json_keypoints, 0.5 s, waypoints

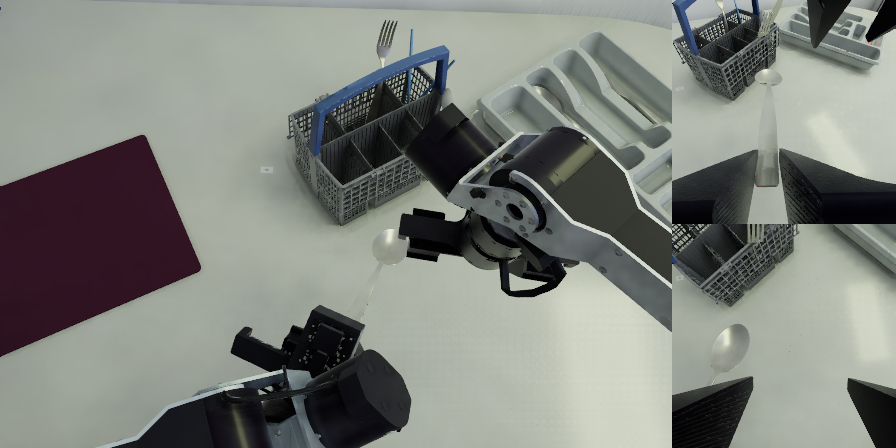R 281 -106 242, 25 -6 -97, -19 -98 1, 72. L 194 34 227, 64 -27 -72, -42 -91 -3, 15. Camera 13 50 833, 46 -2 -89, -1 -100 2
{"right": {"points": [251.4, -98.9, 358.4, 290.2, -60.5, 242.0, 272.7, -150.9, 242.8]}, "left": {"points": [116.9, 66.0, 313.7, 186.3, 17.6, 226.8, 201.0, 49.6, 227.8]}}

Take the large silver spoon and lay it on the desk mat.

{"right": {"points": [250.4, -128.4, 359.1, 288.9, -84.9, 242.8, 271.9, -183.8, 243.4]}, "left": {"points": [116.9, 66.0, 313.7, 189.5, 24.5, 227.0, 197.8, 42.7, 227.6]}}
